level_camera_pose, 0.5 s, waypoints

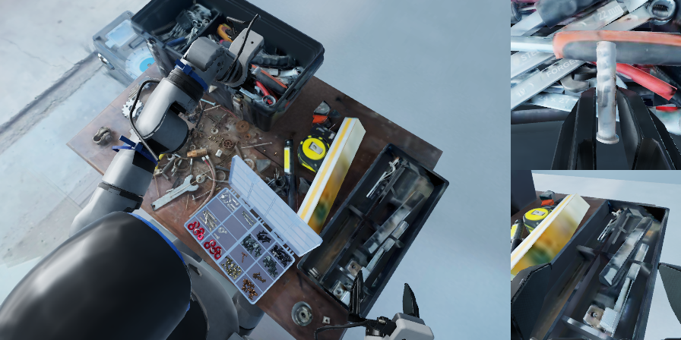R 234 537 -35, 24 27 93, 96 4 -27, 82. L -13 547 420, 34 83 45, 80 -1 -60, 14. Camera 680, 0 95 32, 100 0 0
R558634241524527593596504473082 L497637355534583545580499440014

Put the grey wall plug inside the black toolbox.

L496637355533583545580500441000
